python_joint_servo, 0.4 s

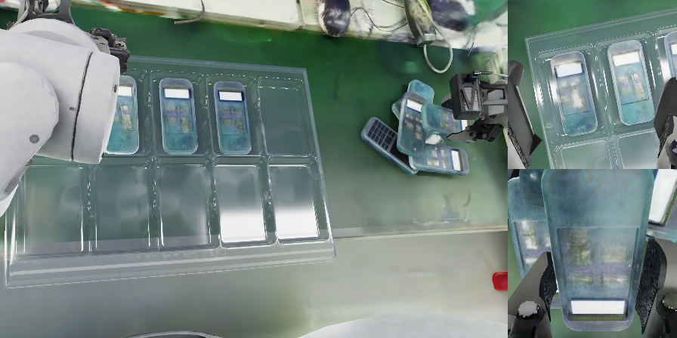R joints 36 -36 -71 -73 -47 -49 -9, 432 -435 81, 7 27 -96, 99 -13 4, 54. L joints 58 -50 -60 -125 55 35 -76, 464 182 206, 67 -12 -73, -18 -98 0, 77. Camera 146 190 704, 29 -35 -89, -11 -94 33
right.servo_j([0.625, -0.635, -1.248, -1.269, -0.818, -0.855, -0.164])
right.gripper.move(0.054)
left.servo_j([1.010, -0.869, -1.039, -2.173, 0.963, 0.607, -1.334])
left.gripper.move(0.077)

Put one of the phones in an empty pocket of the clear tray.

right.servo_j([0.633, -0.672, -1.239, -1.270, -0.966, -0.879, -0.276])
right.gripper.move(0.014)
left.gripper.move(0.076)
